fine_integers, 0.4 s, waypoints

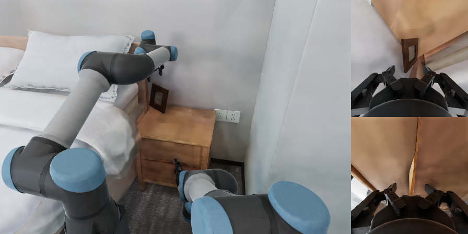R 636 157 290, 84 53 11, 13 0 -99, 85. L 956 364 699, 30 0 -95, -78 58 -25, 85. Camera -355 -80 1202, 84 20 -50, 23 -97 0
63558,15704,28999,-13578,6927,-8745,8486,95564,36353,69919,-13183,25385,-2056,8480

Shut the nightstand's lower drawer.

61591,15778,30455,-13550,6915,-8776,8500,96425,35504,68358,-13121,25384,-2078,7800
